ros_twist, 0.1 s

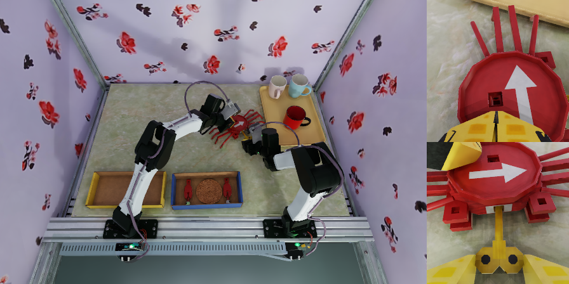R 383 -174 32, 73 37 -57, 44 -90 0, 37. L 470 -99 54, 35 -69 -63, -90 -45 -1, 0. Camera -174 2 949, 51 -1 -86, -1 -100 1

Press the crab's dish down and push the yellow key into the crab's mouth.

right_twist: {linear: {x: 0.018, y: 0.008, z: -0.001}, angular: {x: 0.00, y: 0.00, z: 0.00}}
right_gripper: {position: 0.026}
left_twist: {linear: {x: 0.006, y: 0.002, z: 0.000}, angular: {x: 0.00, y: 0.00, z: 0.00}}
left_gripper: {position: 0.000}
